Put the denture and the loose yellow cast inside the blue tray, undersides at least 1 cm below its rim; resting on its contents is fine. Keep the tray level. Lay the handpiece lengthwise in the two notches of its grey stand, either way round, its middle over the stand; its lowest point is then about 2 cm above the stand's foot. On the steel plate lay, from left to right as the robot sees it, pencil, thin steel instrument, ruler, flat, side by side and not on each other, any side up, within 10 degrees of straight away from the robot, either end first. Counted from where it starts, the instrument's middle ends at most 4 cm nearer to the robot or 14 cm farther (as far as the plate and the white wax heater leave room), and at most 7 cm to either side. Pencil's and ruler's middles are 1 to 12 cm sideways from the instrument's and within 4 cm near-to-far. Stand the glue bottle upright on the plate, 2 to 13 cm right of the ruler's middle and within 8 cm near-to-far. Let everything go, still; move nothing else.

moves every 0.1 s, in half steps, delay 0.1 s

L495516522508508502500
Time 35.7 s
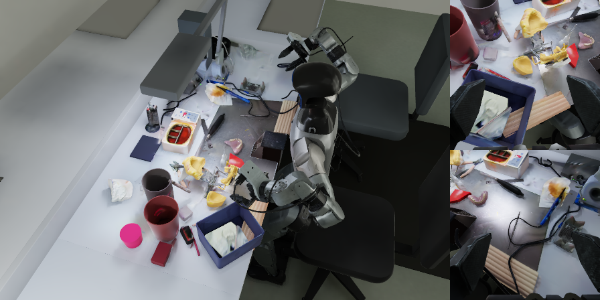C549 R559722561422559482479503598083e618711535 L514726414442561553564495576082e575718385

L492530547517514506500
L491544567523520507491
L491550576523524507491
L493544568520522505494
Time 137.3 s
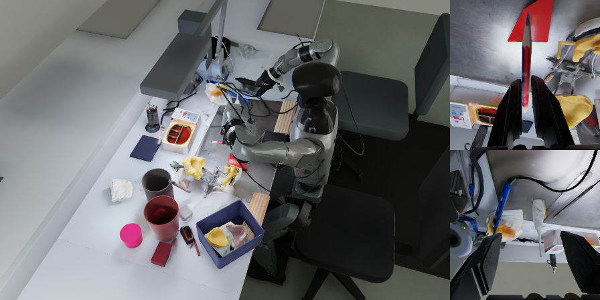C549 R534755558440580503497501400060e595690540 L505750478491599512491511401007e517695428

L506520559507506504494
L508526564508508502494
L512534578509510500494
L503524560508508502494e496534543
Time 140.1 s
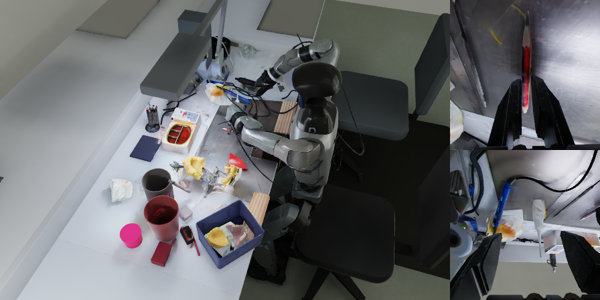C549 R534755558440580503497501400060e595690540 L513777519499595530472528408009e526719465

L498504499500500500516
hold
hold
hold
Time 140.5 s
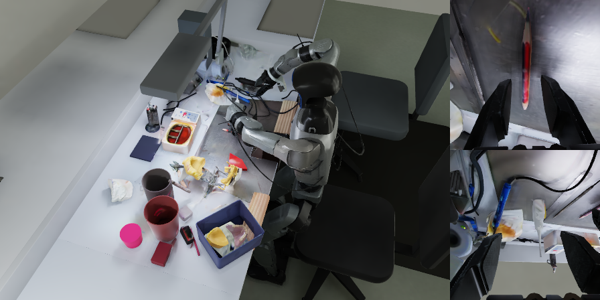C549 R534755558440580503497501400060e595690540 L513778519498595530471528408028e526719465

hold
L504502500
L504502500
L504502500
hold
L503490499
L503480499
L504456497500502500505
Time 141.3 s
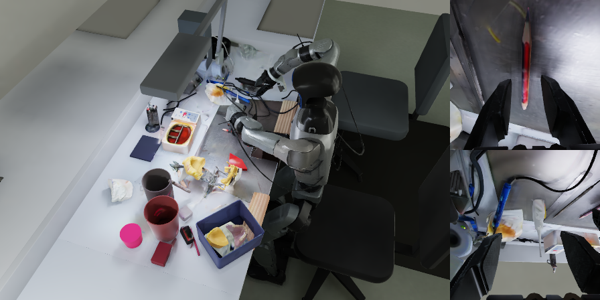C549 R534755558440580503497501400060e595690540 L513778519499596529471528408028e525718464

L498432499504500502505
L502414487504498502518
L513410479502500501516
L515414479503500499521
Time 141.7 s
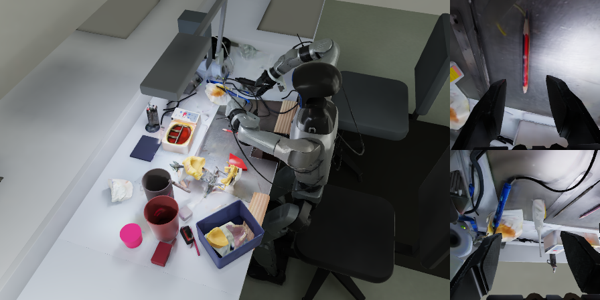C549 R534755558440580503497501400060e595690540 L513768516498596529471527408042e522712460

L516422481503500499513
L511448492504500500507
L506468501
L502484505
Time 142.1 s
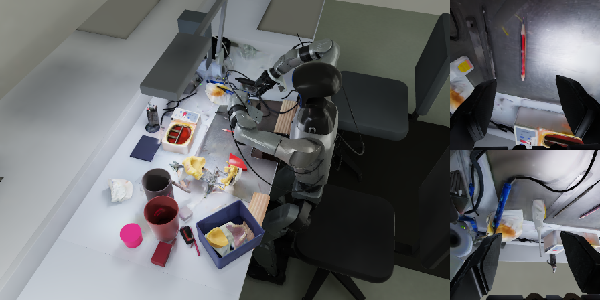C549 R534755558440580503497501400060e595690540 L515758513498596528471527408059e519705454

L496484507
L495484506
L495484506
L496486504
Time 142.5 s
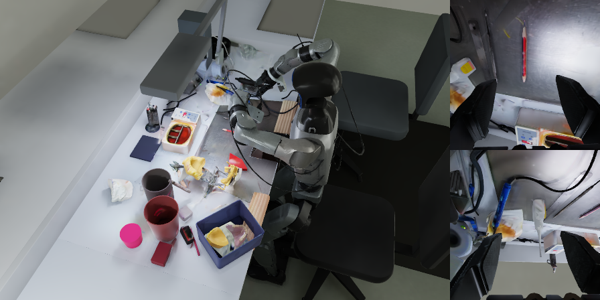C549 R534755558440580503497501400060e595690540 L516757513499596529471527408059e519705454

L496492503
L499496502e498508499
hold
hold
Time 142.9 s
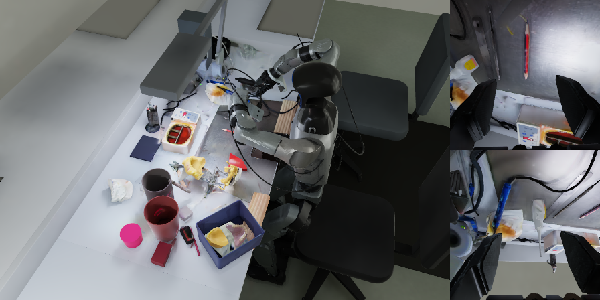C549 R534755558440580503497501400060e595690540 L515756513498595530471528409059e519705454

hold
hold
hold
hold
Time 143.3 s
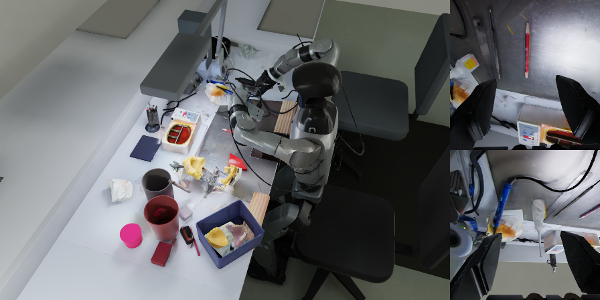C549 R534755558440580503497501400060e595690540 L515756513498595530471528409059e519705454

hold
hold
hold
hold
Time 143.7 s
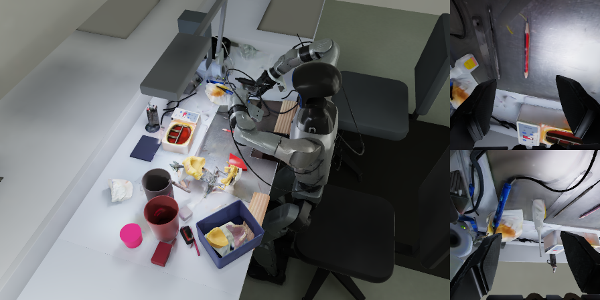C549 R534755558440580503497501400060e595690540 L515756513498595530471528409059e518706454

hold
hold
hold
hold
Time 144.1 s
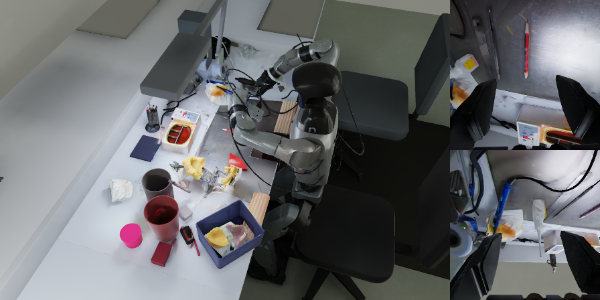C549 R534755558440580503497501400060e595690540 L515756513498595530471528409059e518706454

hold
